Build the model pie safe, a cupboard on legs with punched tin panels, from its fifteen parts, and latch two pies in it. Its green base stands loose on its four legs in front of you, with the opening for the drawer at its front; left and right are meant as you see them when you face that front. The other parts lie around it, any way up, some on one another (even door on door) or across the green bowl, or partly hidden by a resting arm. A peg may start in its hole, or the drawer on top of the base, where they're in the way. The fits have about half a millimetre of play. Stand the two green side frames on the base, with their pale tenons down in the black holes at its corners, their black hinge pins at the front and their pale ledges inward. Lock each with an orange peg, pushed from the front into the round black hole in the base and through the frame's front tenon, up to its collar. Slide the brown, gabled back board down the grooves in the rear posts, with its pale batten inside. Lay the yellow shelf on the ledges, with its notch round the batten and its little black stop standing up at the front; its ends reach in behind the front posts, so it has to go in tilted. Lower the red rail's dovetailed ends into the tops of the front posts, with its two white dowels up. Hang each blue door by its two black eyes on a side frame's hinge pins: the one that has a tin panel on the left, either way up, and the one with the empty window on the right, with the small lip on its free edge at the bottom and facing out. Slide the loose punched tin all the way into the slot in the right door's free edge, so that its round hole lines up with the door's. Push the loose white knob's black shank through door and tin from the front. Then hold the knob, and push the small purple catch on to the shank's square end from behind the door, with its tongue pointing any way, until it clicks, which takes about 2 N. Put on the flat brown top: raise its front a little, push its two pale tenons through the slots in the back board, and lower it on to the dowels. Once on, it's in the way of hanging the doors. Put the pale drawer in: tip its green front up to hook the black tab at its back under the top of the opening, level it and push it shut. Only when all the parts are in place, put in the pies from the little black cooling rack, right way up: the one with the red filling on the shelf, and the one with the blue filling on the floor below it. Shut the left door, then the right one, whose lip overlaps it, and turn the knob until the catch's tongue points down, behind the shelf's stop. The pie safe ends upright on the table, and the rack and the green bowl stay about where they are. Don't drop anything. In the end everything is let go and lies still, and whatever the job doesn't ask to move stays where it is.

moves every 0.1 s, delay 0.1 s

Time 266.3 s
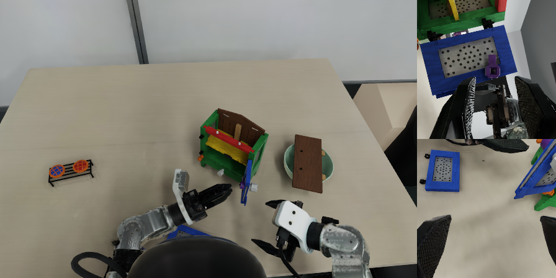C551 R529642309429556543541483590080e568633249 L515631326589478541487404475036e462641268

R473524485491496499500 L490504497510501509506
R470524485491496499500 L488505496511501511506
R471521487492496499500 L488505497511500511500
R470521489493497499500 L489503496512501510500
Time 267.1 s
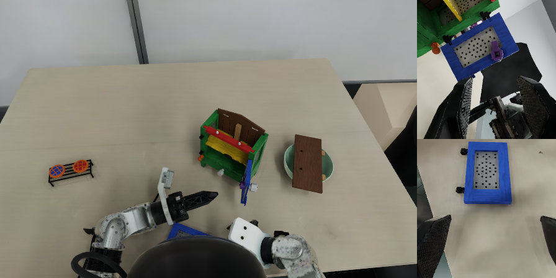C551 R510657301428564526533499594080e563636252 L507633323594490533508413451042e452639267

R497502499 L482507494517500515506
R498499499 L482507494517500515500
R498499499 L482506494518500516500
R498499499 L482506495518500516500
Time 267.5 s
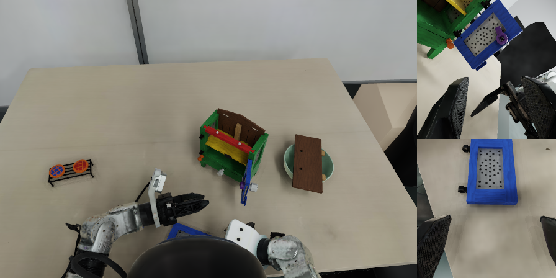C551 R510658300428565525533500594080e563637252 L501635320595501531521426436049e446637265

R498499499 L482506495518500516500
L482506495518500515500
L481505495518500516500
L481505496519500516500
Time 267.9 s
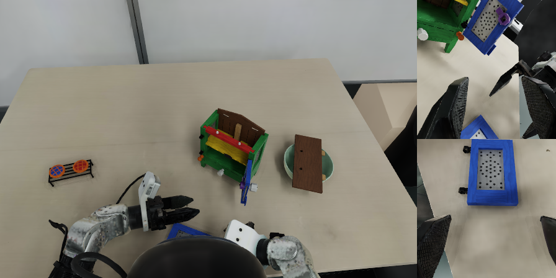C551 R509658300428565525533500594080e562637252 L496637317595513530532446422049e440635262

L482505496519500516500
L482505496519500516500
L482504496519500516500
L482504497519499515500
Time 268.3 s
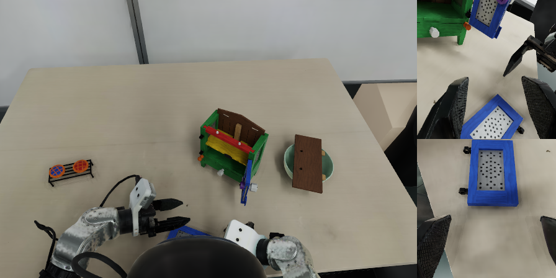C551 R509658300428564525533500594080e562637252 L491639314592525531538470413049e435632258

L487502500513499510500
L487501501512499510500
L486501501512499511500
L485502500513498511500
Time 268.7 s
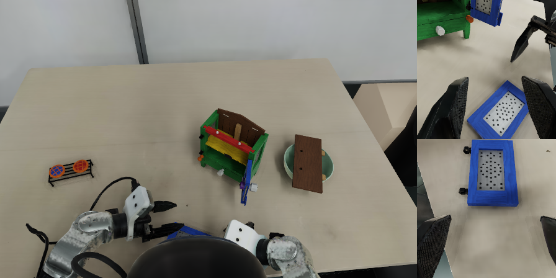C551 R509658300428564525533500594080e562637252 L488641313589532534539488409049e432631255

L489500502510498507500
L489500503509498507500
L488501502510498509500
L486502501511498510500
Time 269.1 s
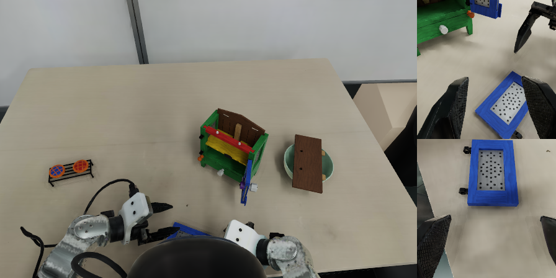C551 R509658300428564525533500594080e562637252 L486642311586535536539500408049e431629252

L487501502510498509500
L490500504507498506500
L492499504505497503500
L493500504503497502500
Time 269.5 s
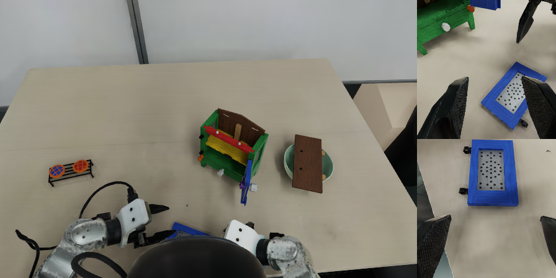C551 R509658300428564525533500594080e562637252 L484642311584539538537510408049e430628250

L493500504502497502500
L493499504502497502500
L493499504502497502500
L494500503
